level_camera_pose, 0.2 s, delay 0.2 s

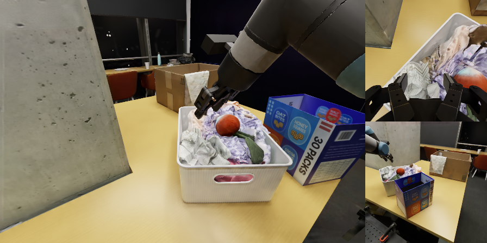R 66 157 362, -35 83 43, 77 -1 64, 60. Camera 425, -1 47 88, 100 2 0
R516539340465583543577499564060

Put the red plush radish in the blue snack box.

R524542341464582545578500563060
